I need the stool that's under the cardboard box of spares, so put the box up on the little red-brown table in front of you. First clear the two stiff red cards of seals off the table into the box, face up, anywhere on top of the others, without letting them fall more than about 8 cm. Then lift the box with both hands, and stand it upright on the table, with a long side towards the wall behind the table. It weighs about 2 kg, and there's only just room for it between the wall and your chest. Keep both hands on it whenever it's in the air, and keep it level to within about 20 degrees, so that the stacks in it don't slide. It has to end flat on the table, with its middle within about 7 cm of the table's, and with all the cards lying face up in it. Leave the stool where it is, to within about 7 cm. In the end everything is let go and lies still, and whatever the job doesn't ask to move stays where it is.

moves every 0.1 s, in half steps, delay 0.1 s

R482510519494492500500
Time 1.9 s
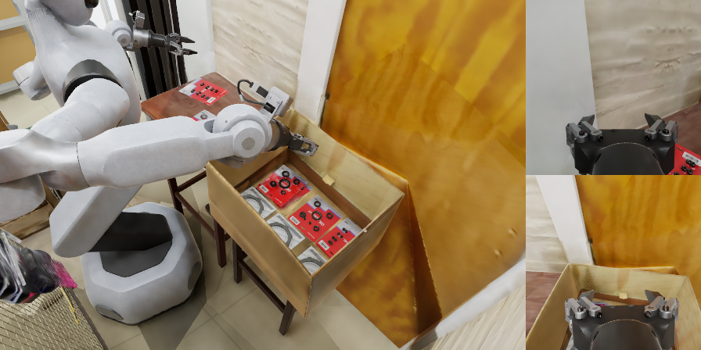C549 R532638404552561560575500434090e410593328 L442674580594527521522500402090e300682516

R465520540489484502500
R439536571480472503493e514454520
R424546589475464503493e522440526
R412554597470462506489
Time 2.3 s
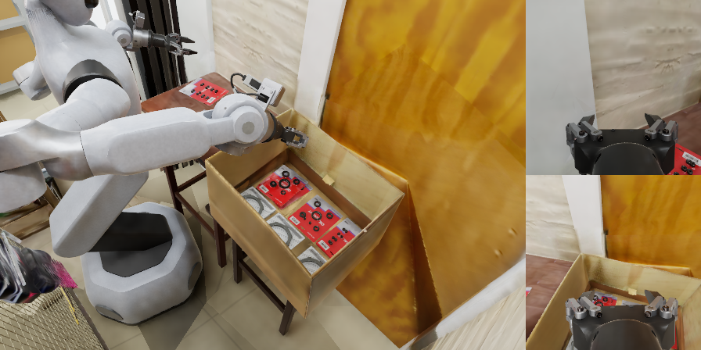C549 R525643413544567560583495445086e412589329 L442674580594527521522500402090e300682516

R409556600470460506493
R407554606471458504491e561454532
R407552604471458504494e570438546
R407554599468458505491
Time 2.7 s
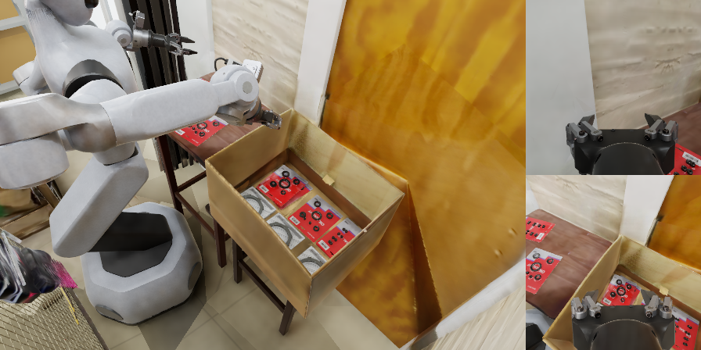C549 R507653434526581553595488472075e423580335 L442674580594527521522500402090e300682516

R409556600469458503493
R411556601471458504491e584404611
R407556599471460504494e570378653
R411562593471462504493
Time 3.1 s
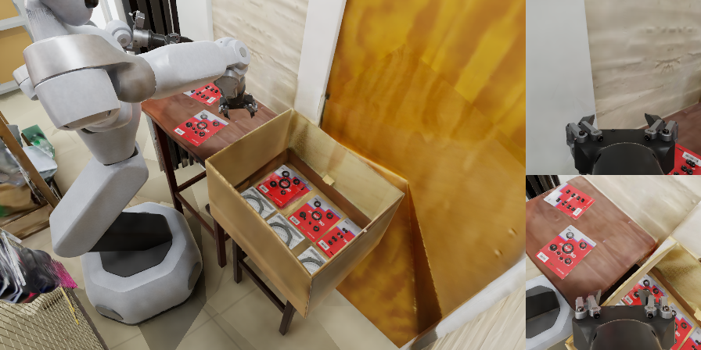C549 R490663455510591540599488502065e440566353 L442674580594527521522500402090e300682516

R409566594473464505495
R413566593475468503495e540430699
R415566594478468502500e518442712
R425566585480474501500
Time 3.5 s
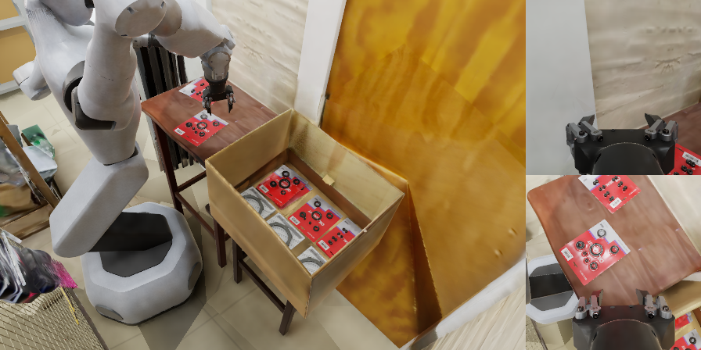C549 R472676474500597524596493528059e451550388 L442674580594527521522500402090e300682516

R428566584482478502500
R443552566487482501500
R457538550493488502500
R481518527
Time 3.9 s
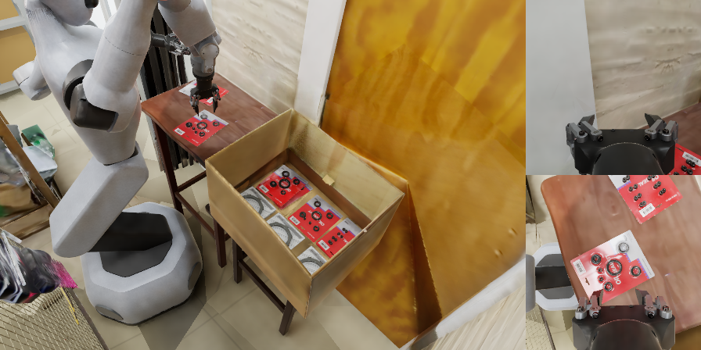C549 R459688489496599513591498542058e455549418 L442674580594527521522500402090e300682516

R495506509
hold
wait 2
R495522509
R490542515
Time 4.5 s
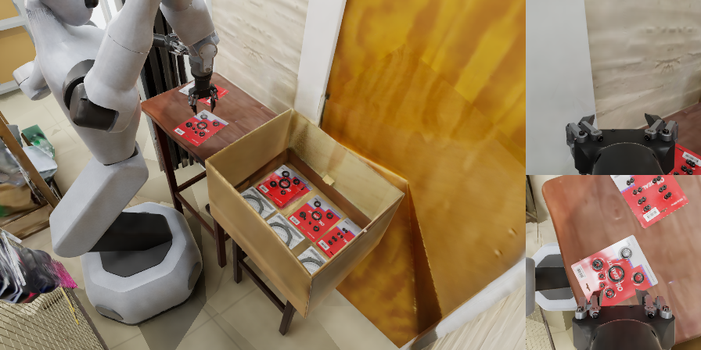C549 R457690492496599512590498543058e457551423 L442674580594527521522500402090e300682516

R479568522
R477580528e562564556
R478572517e568566534
R483554511
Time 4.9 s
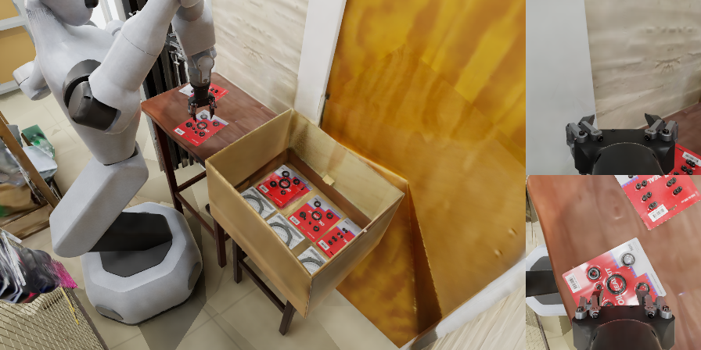C549 R454704496497599512590498543058e464558432 L442674580594527521522500402090e300682516

R493526506499498502460
R497508501500498500460e510512502
R500500500500500500460e508506495
R499502497500500500461
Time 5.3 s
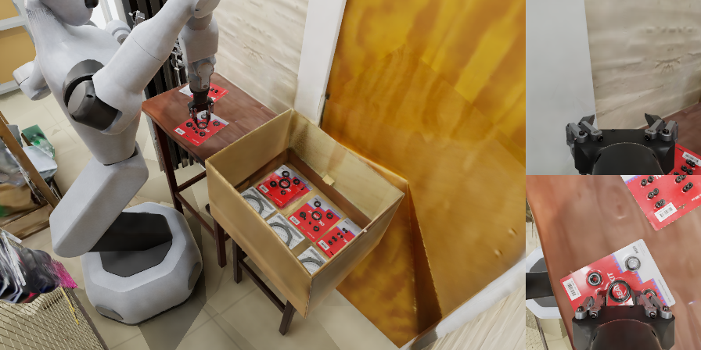C549 R453708497496599512590499543040e469564435 L442674580594527521522500402090e300682516

R499502497500500500461
R499502497500500500461
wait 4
R509480488
R519460477
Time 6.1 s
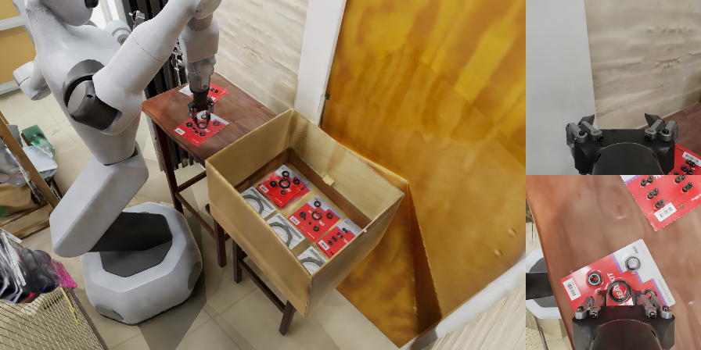C549 R453708497496599512590499544040e469563433 L442674580594527521522500402090e300682516

R541428466
R549408456
R559394452
R560392448
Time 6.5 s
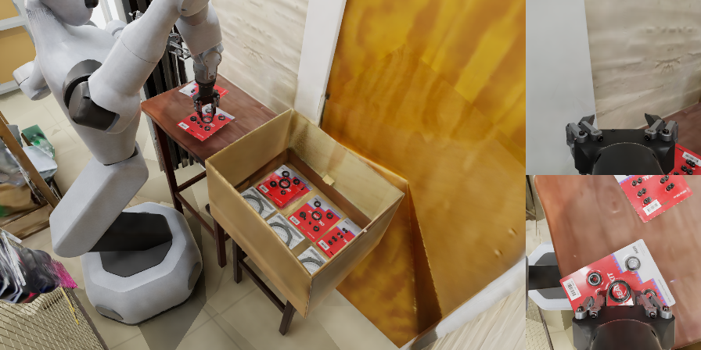C549 R461693489495599511590499544040e464556418 L442674580594527521522500402090e300682516

R569398443e425448420
R576406439e422454436
R592420428
R592432426
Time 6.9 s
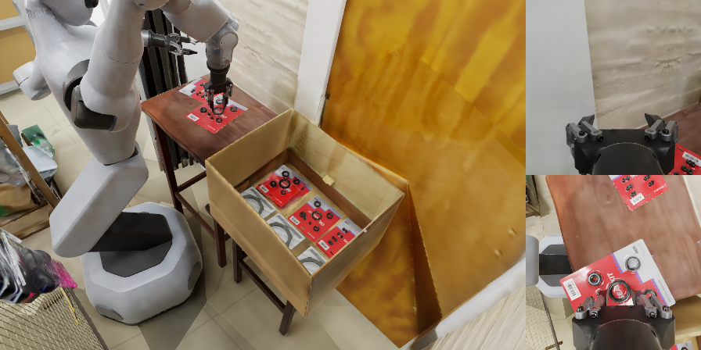C549 R474674476495599511589500545040e452547402 L442674580594527521522500402090e300682516

R596450421e477498448
R599462418e486502458
R602478410
R602490412
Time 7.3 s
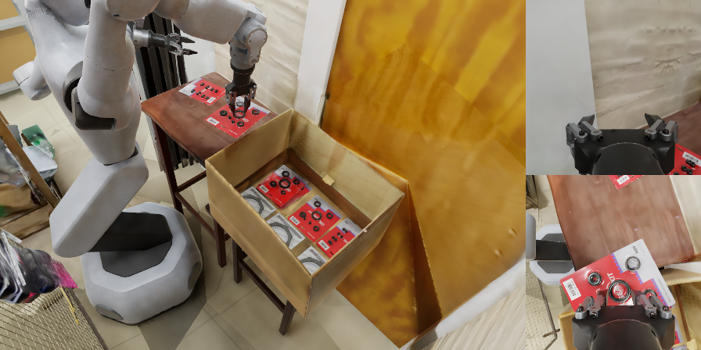C549 R493665460495599511589499545040e449547390 L442674580594527521522500402090e300682516

R602500410
R602508410
R596532415
R591552419
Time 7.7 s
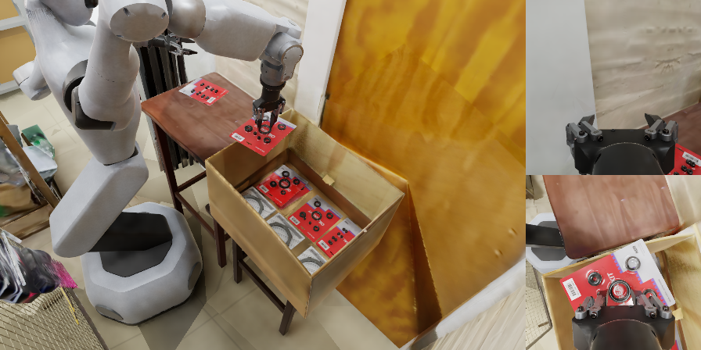C549 R513666441496599512590498545040e454553383 L442674580594527521522500402090e300682516

R570584434
R555606450
R527624469
R513632483
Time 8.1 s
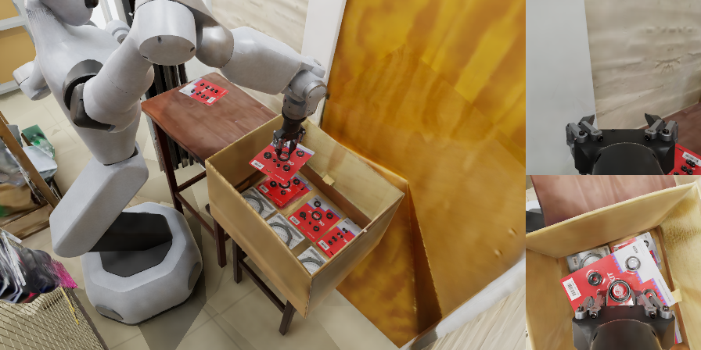C549 R527684430497599512590498544040e466562382 L442674580594527521522500402090e300682516

R500634494e562552528
R496634499e561558532
R495634496
R494636498
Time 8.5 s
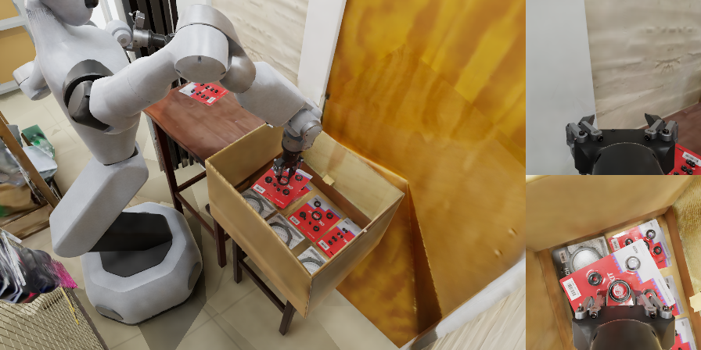C549 R528711428497599512590498543040e478573386 L442674580594527521522500402090e300682516

R496630499
R496622499
R498592499
R500568500
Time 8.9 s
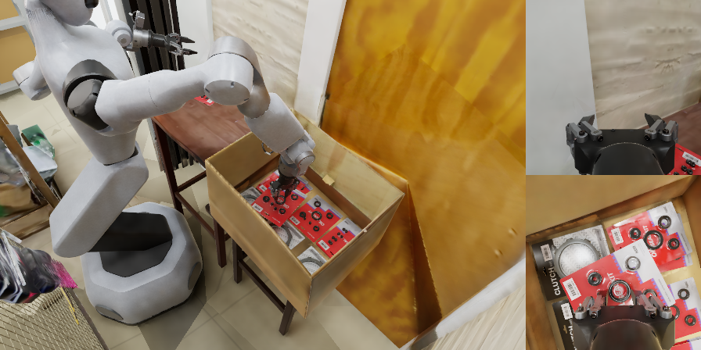C549 R527736428496599512590499543040e488588391 L442674580594527521522500402090e300682516

R503536503500500500518
R502516501500500500518
R503502503500500500515
R503500503500500500505
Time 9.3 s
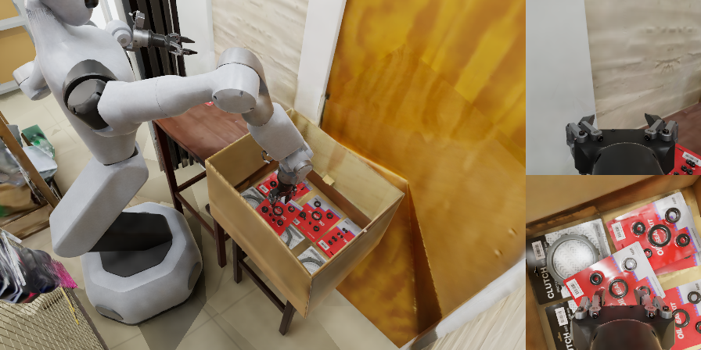C549 R527743428496599512590499543054e491594393 L442674580594527521522500402090e300682516

hold
hold
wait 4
R496474505502498501500
R492448510502496501500
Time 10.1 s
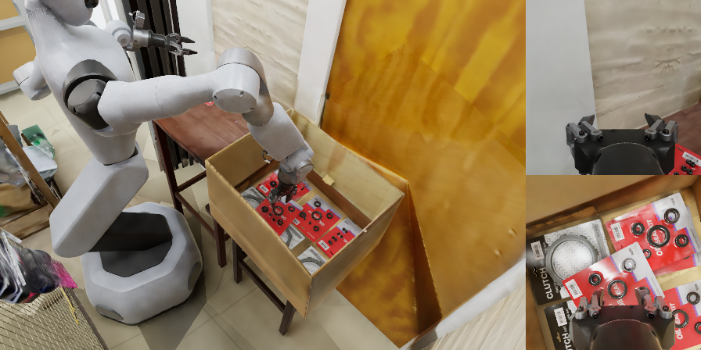C549 R527742428495599512590499544056e490592393 L442674580594527521522500402090e300682516

R488408519504492501500
R483386523505490504500
R484370530506488502496
R482368530506488502495
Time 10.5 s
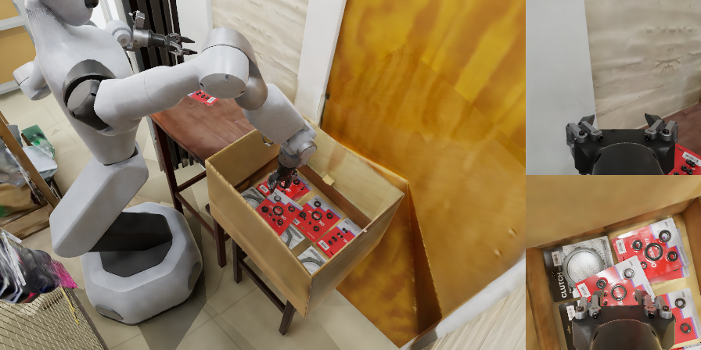C549 R525727432493599513588500548056e486583391 L442674580594527521522500402090e300682516

R482366532507488505494
R484364530507488505500
R483366534506488502500
R481366540506488500500e446444497
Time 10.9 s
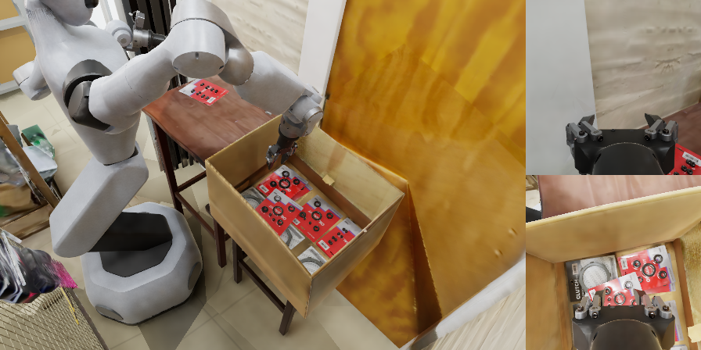C549 R520696438487598517583502556050e474568386 L442674580594527521522500402090e300682516

R469376554507486503500
R462386567507486503500
R450410586507486503495
R444428598507484503495
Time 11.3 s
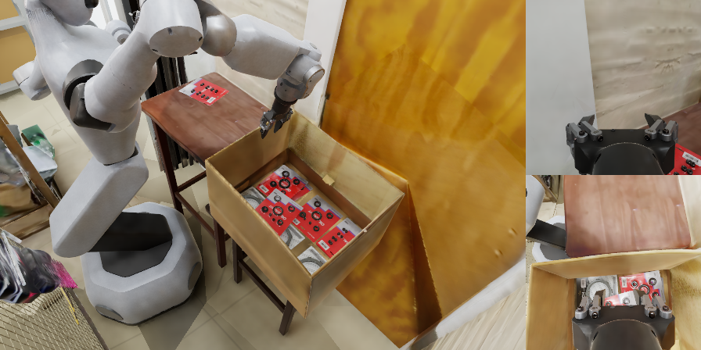C549 R513672450482596520578501563049e465559388 L442674580594527521522500402090e300682516

R432456607507484505500
R428476612505486504500e490478565
R423494612505486504500e496482573
R423504612503488503500
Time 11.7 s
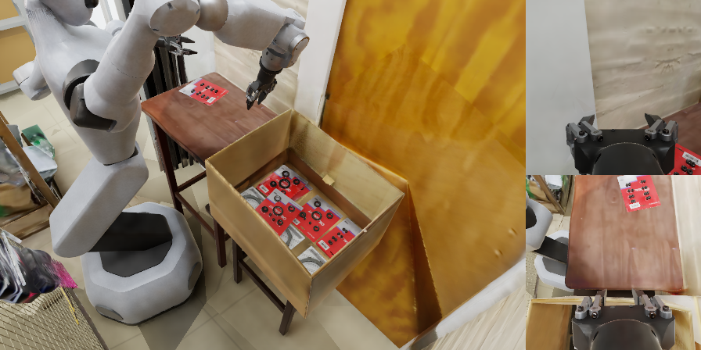C549 R500663473477595523571500570046e463555397 L442674580594527521522500402090e300682516

R424512610502488505500
R423518612504488506500
R428528612505490504500
R428534612505490504500
